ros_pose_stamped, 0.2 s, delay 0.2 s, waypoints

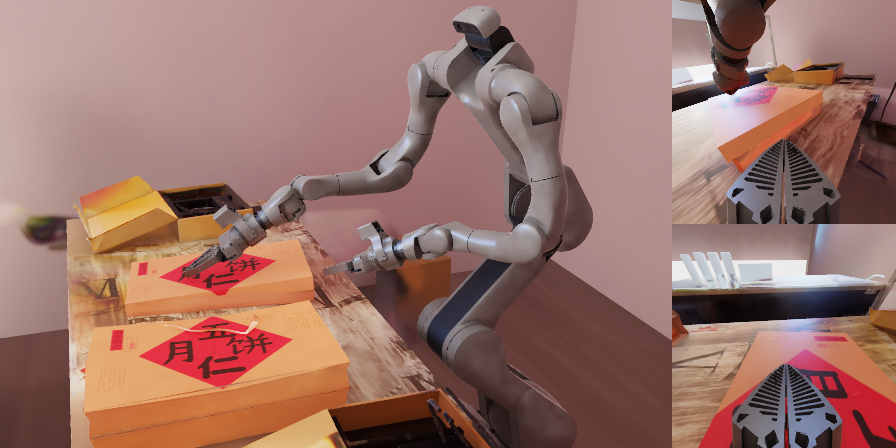R 693 -316 76, 83 -11 -54, -13 -99 0, 0. L 316 -239 53, 62 -65 -43, -76 -64 -13, 0. Base. Camera 982 1627 919, -33 -88 -34, -94 35 0
right_pose: {position: {x: 0.6928, y: -0.3156, z: 0.0758}, orientation: {x: 0.877, y: -0.057, z: 0.476, w: 0.033}}
right_gripper: {position: 0.0000}
left_pose: {position: {x: 0.3155, y: -0.2391, z: 0.0528}, orientation: {x: 0.753, y: -0.387, z: 0.503, w: 0.173}}
left_gripper: {position: 0.0000}
base: {forward: 0.0000, left: 0.0000, turn_left: 0.000}

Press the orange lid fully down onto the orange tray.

right_pose: {position: {x: 0.6930, y: -0.3151, z: 0.0764}, orientation: {x: 0.876, y: -0.057, z: 0.478, w: 0.035}}
left_pose: {position: {x: 0.3168, y: -0.2394, z: 0.0501}, orientation: {x: 0.753, y: -0.390, z: 0.503, w: 0.168}}
base: {forward: -0.0008, left: 0.0009, turn_left: 0.000}
